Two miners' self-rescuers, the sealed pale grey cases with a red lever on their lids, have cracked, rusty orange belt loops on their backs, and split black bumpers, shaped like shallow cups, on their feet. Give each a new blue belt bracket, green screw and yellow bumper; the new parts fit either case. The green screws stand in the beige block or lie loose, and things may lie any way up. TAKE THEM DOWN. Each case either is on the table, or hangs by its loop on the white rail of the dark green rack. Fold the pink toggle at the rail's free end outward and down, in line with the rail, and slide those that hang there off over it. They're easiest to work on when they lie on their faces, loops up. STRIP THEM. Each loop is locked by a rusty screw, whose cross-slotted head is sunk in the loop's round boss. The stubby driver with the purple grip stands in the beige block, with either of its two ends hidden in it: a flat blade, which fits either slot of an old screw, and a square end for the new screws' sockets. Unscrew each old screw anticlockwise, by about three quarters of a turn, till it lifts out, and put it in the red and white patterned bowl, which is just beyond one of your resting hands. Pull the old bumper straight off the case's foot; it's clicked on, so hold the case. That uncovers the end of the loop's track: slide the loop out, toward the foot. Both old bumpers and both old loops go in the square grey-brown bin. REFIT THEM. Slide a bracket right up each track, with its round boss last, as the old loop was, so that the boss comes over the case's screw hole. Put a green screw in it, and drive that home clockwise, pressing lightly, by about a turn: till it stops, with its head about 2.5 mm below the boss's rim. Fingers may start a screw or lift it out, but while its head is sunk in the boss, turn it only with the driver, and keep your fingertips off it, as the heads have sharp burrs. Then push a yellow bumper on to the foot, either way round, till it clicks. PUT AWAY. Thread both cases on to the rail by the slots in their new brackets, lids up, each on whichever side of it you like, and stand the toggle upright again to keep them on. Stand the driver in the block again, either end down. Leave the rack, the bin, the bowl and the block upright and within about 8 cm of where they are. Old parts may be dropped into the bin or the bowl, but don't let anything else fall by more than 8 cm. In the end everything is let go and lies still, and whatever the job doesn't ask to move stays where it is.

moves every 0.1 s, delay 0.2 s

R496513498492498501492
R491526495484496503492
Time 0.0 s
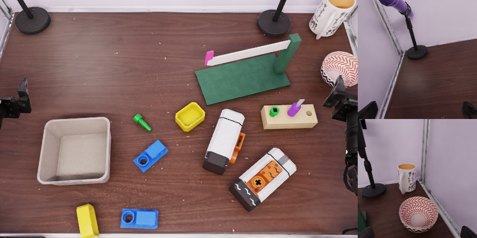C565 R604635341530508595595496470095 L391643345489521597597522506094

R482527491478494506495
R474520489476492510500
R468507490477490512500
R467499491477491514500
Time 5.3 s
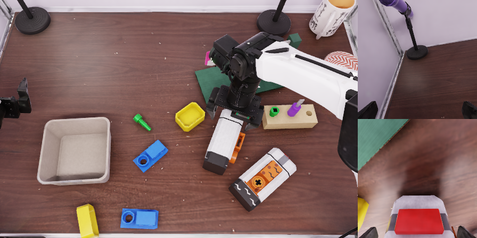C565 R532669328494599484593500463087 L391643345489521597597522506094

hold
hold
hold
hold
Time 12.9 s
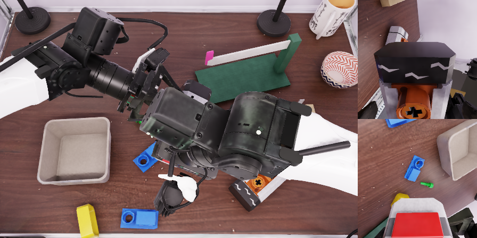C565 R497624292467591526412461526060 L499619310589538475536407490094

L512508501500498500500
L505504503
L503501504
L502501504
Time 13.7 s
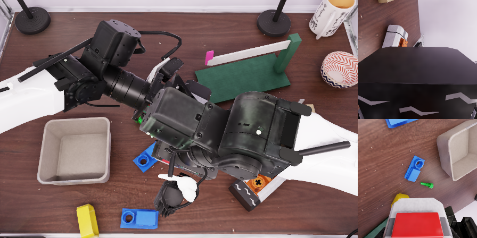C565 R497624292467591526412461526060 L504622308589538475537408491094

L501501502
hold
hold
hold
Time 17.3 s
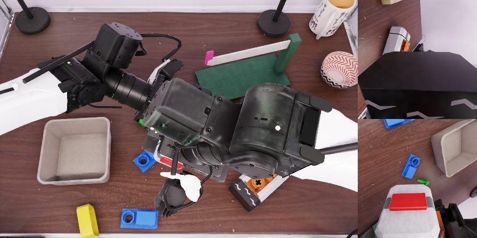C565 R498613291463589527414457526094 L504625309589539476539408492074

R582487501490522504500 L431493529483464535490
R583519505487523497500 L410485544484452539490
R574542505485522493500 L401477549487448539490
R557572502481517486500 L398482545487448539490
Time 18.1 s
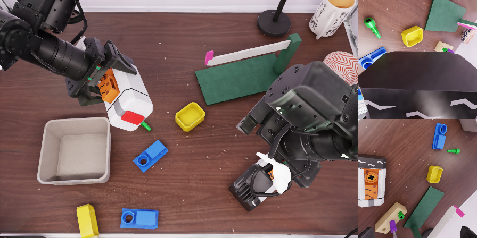C565 R536623294476594525427466560094 L464619329560579513563444554074

R539582498479513485500 L416526539485458534490
R531567493481509487500 L428540534486465530490
R526553488483506488500 L437546531488470527490
R518533486487503492500 L447556524490476524490
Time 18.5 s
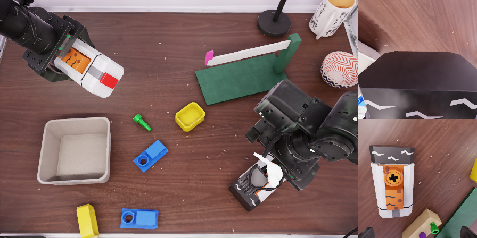C565 R548646296492599512433486573094 L443623343532593519549467581074

R514521486489502493500 L453563521490480522490
R514516486490502494500 L459567517491483521490
R514515486490502493500 L461573514489485520490
R514515485490502493500 L466566510491488518490
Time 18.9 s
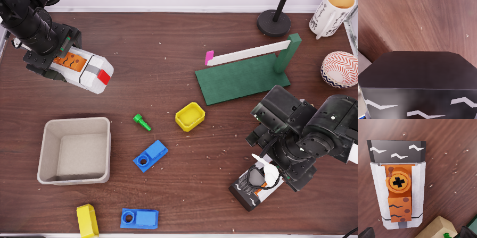C565 R549651296494599510434489574094 L434641349515598512538483591074

R515515485490502493500 L471557507493491515490
R515515485490501493500 L477542501496494513490
R514514486491501493500 L483532497498496511490
R510509489493501495500 L483523494498496511490
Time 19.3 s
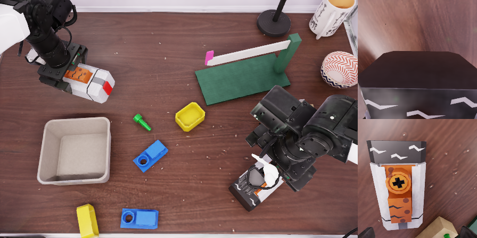C565 R549652296495600508434491575094 L430659352508600505533492594074

R506504492495501497500 L482519493497496511490
R504500496 L483516495497496511490
R503500498 L484517494497496511490
R502500501 L485521492496496511490
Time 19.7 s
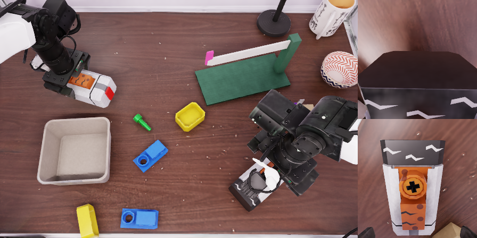C565 R552655293499600501435499576094 L430664352508600505533492594074

L485523490496496511490
R500500502 L486520488495497511490
R500500502501501500500 L486517488495497511490
R500499502 L486512489495498511490
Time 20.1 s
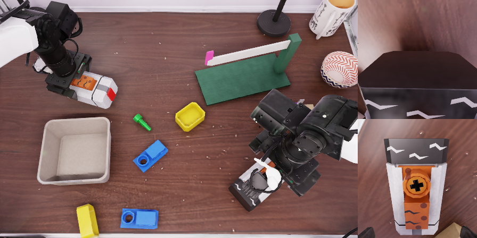C565 R553655293500600501435499576094 L430668352508600506531492595074

R500500502 L486509490496498511490
R500500502 L485508490496498511490
R500500502 L485508490496498511490
L484508489495498511490
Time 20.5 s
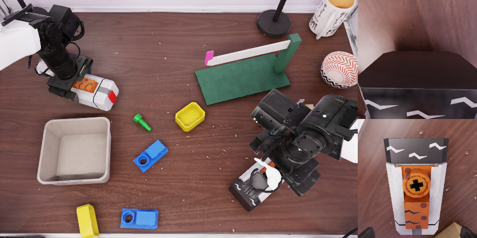C565 R553655293500600501436499576094 L431669353508600506532492595074

L485507490496498511490
L486506491496498509490
L489503493497499507490
L493500496498499504490
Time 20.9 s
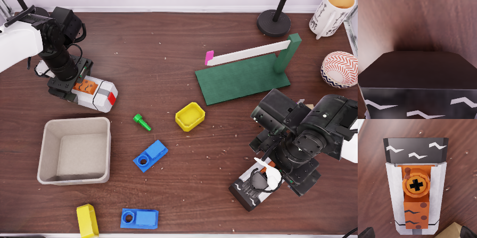C565 R553655293500600501436499577094 L429671351502600504531496595074

L496499498
hold
hold
hold
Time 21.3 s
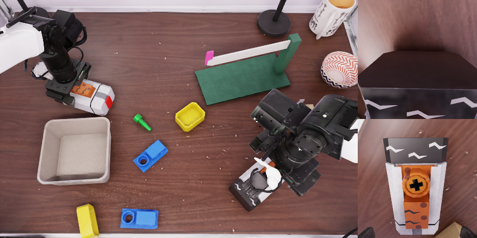C565 R553655293500600501436499577094 L427671350499600501530499595074

hold
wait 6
R498502502501500501500 L500499502501500500521
R496505504502500502500 L500499502501500500521
R495514506502500503500 L500499501501500500520
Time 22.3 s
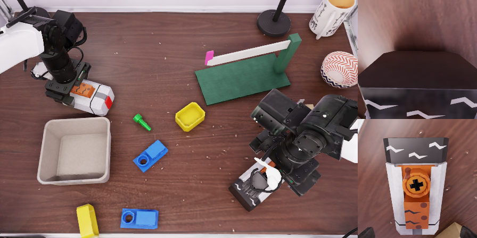C565 R553655293500600501436499577094 L427671349499600501530499595074

R494521507503500503500 L499500499
R495528506502500502500 L499497496499500501500
R495531505 L498493494498500501500
R496528503501500501500 L498483492497500501500
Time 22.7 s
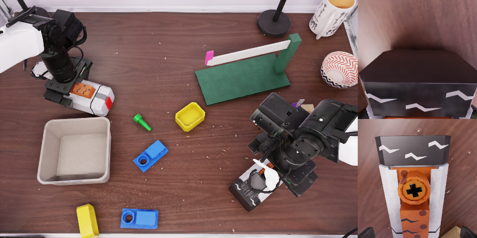C565 R553660293499600502436498577094 L427671350499600502530499595093

R497524502501500501500 L498473491496500501500
R498515501500500501500 L499464494
R499510501 L499460495499500500500
R498504501500500500500 L499466496501500500500
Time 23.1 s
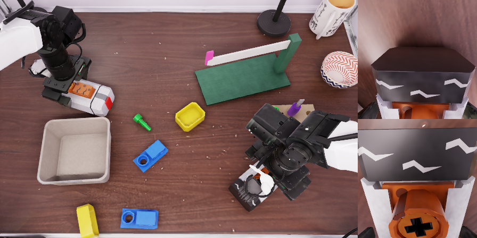C565 R553669293500600501436499577094 L427666350498600500530501595093

R499502500 L500473498502500500500
L500480498
L500485499
L500490497
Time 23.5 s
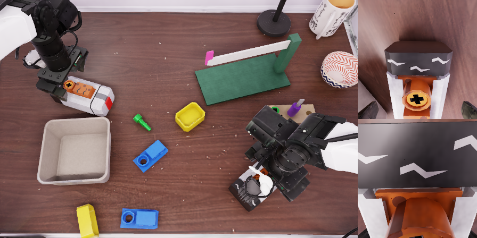C565 R554670293500600501437499577094 L427659351499600501530500595093

L500491496
L500491497
L500491497
L500492497
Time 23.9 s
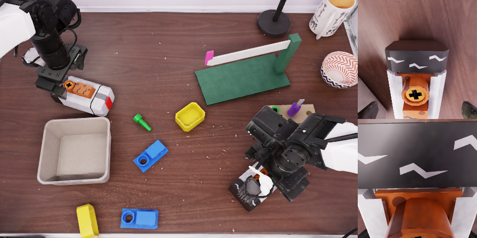C565 R554670293500600501437500577094 L427658350499600501530500595093

L500494498
R499499501 L500498498
L500503498
L500505498
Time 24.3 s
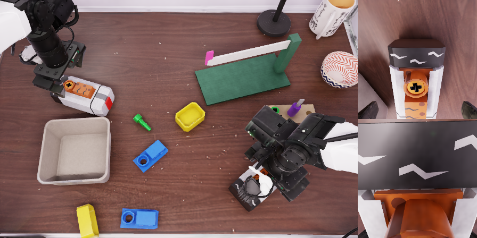C565 R554670293500600501437500577094 L427655350499600503530497595093

L500505498
L500505498
L500505498
L499504499
L499503500
L499503500
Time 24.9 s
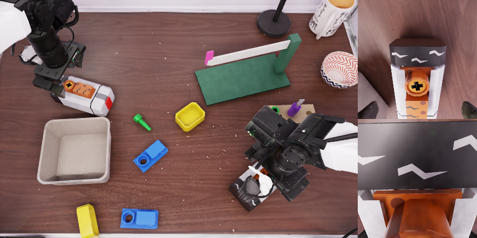C565 R553670293500600501437500577094 L427655350499600502530498595093

L500503500
R499500501500500500460 L500503500
R499500501500500500460 L500502501
R499500501500500500460 L500502501
R499500501500500500460 L500502501
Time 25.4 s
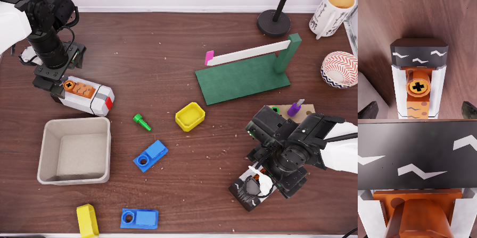C565 R553670293500600501437499578074 L427655350499600502530498595093

R499500501500500500460
R499500501500500500460 L500502501
hold
hold
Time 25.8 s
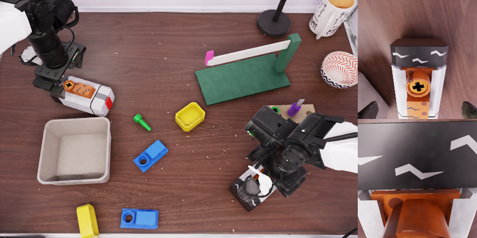C565 R553670293500600501437500578074 L427655350499600502530498595093

hold
hold
hold
hold
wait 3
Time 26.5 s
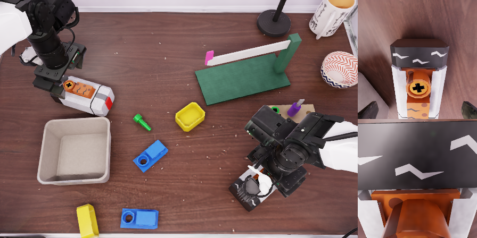C565 R553670293500600500437500578074 L427656350499600502530499595093

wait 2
R503496497499500499490
R506491494497500498490
R504480494498502498490
R501470494498504498490
R482467496500510500490
R466468497502515502490
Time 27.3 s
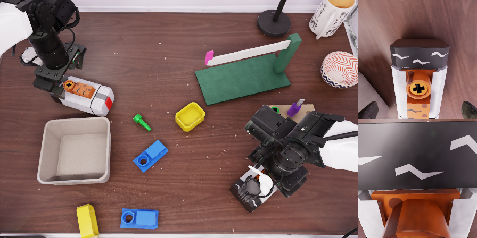C565 R554668293502600498438503578074 L427656350499600502530499595093

R446478493502518502490
R435488490500521501490
R431494488499522499490
R431494489499522499490
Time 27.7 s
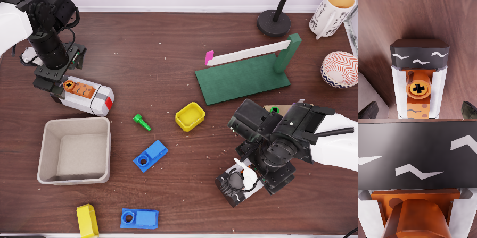C565 R538661292500600501447499584074 L427656350499600502530499595093

R432492492500519501490
R435492494501517503490
R455498496501511503490
R474504497501506503490
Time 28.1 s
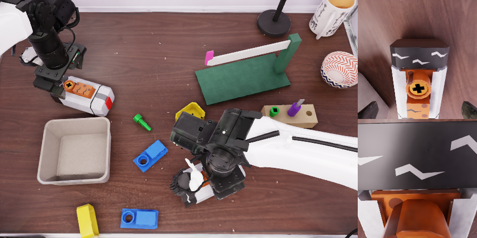C565 R514663290500600501460499592074 L427656350499600502530499595093

R493504499500503502490
R499501502
R501502502
R501505501
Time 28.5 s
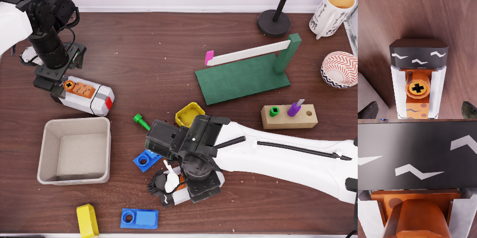C565 R508666289500600501463499593074 L427656350499600502530499595093

R505509501
R506510501
R507508501500501501490
R507504502500501500490
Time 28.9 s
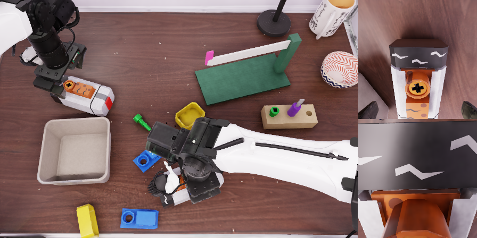C565 R509669289500600501463499593074 L427656350499600502530499595093

R505500502
R505500502
R505500502
R505500502
R505500502
R505500502
R504501502
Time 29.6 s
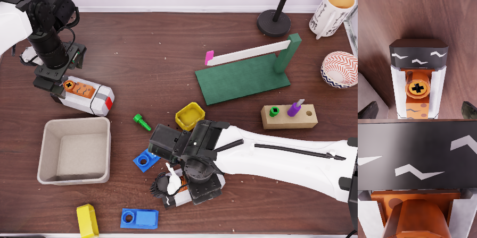C565 R509670289500600501464499593074 L427656350499600502530499595093

R504501501
R503501501
R503501501
R503501501
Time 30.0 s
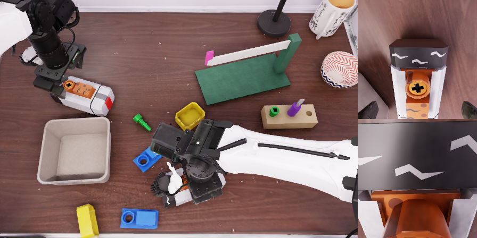C565 R510670289498600500464499593074 L427656350499600502530498595093

R503501501
R503501500
R503501501
R502501501
R502501501
R501501501
R502501501
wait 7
R501501500500500500522
R501501500500500500522
R502501500500500499520
R496497497
R495490492498498500500
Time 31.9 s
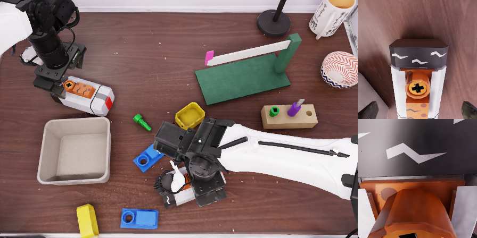C565 R512671291501600501466500594094 L427656350499600502530498595093

R498484491498498499500
R500472491497499499500
R498460492
R500450496499502501500
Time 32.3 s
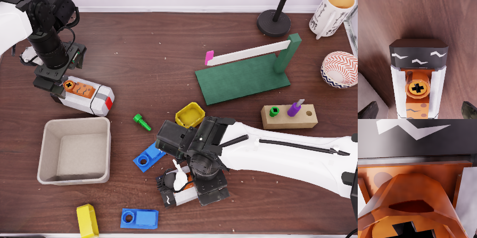C565 R514670290504600500466502594094 L427656350499600502530498595093

R503443499499504502500
R520438511500513503500
R537436522500522503500
R553438533500530503500
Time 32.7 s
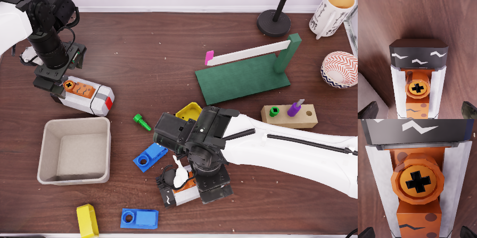C565 R515659291505600499469503595094 L427656350499600502530498595093

R557439537500532503500
R555448539501533504500
R552457540502532504500
R553473542503533505500
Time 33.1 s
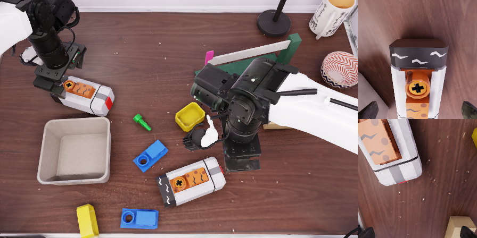C565 R533644306504600499501501600094 L427656350499600502530498595093

R552483545504533505500
R554497547504534505500
R555508548504533505500
R551515542503530504500
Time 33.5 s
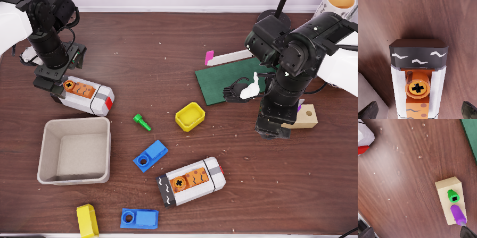C565 R553640321503600499537500593094 L427656350499600502530498595093

R545519537502527503500
R528517526501519502500
R515516518499512502500
R503510509499506502500
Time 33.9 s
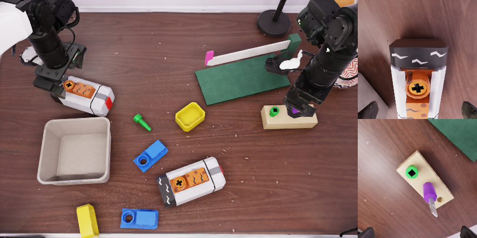C565 R572645333502600500564499577094 L427656350499600502530498595093

R496504505500503502500
R493501504
R493500504
R493500504
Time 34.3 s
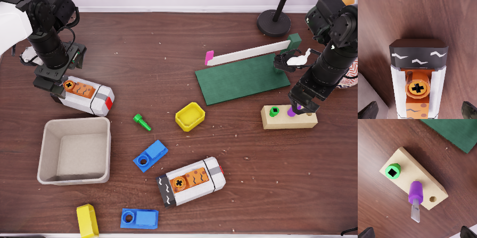C565 R575647334502600498567500574094 L427656350499600502530498595093

R493500504
R493500503
R494500503
R495499503
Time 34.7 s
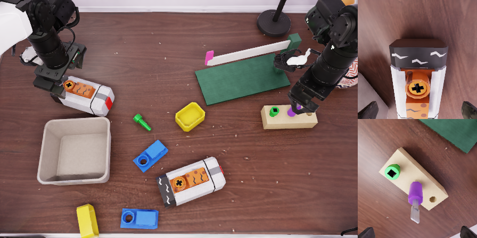C565 R575647335502600498568500574094 L427656350499600502530498595093

R496498502
R497498502
R498497501
R499498501
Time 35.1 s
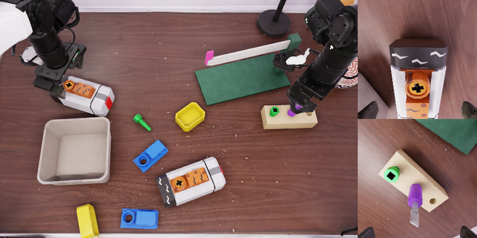C565 R574648335502600498568500573094 L427656350499600502530498595093

hold
hold
hold
R498504505503499501460
R495510509506499503460
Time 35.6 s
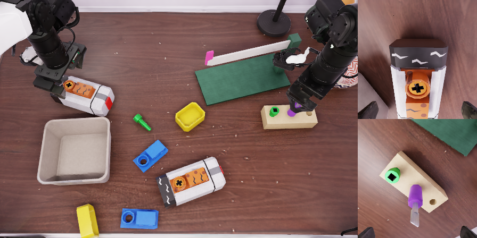C565 R574647335501600499568500573094 L427656350499600502530498595093

R494521508506499503465
R494532503505499503489
R497535497502499501494
R498533496501499500500
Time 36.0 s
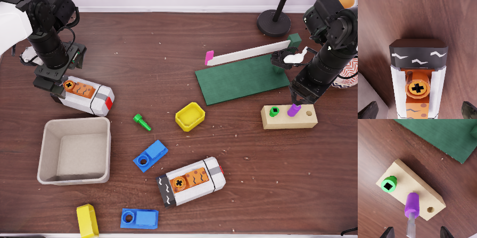C565 R573652338499600502568499573045 L427656350499600502530498595093

R498523495500499500500
R500518493499499500500
R500513493
R500510492
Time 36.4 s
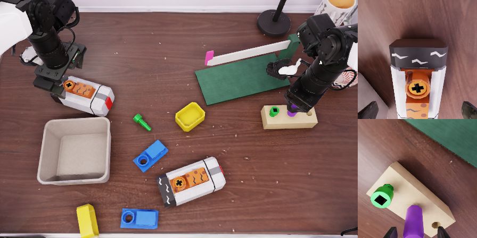C565 R573659337498600503568499573045 L427656350499600502530498595093

R500508493
R501507493
R501507492497499499500
R501507492497499499500
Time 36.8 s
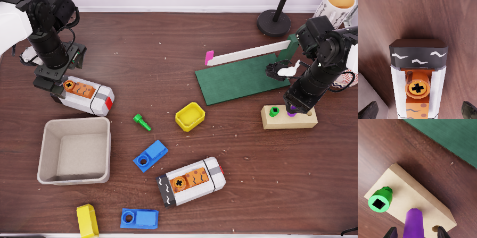C565 R572660337498600504568498573045 L427656350499600502530498595093

R501506493
R500504495
R500503497
hold
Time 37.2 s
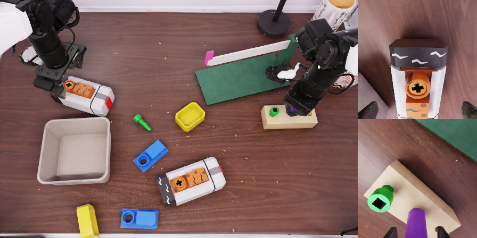C565 R573661335499600502568500574045 L427656350499600502530498595093

hold
hold
hold
R500500500500500500460
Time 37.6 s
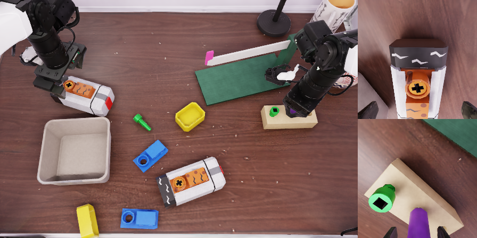C565 R573662335499600501568500574045 L427656350499600502530498595093

R500500500500500500460
R500500500500500500473
R500500500500500500480
R500500500500500500480
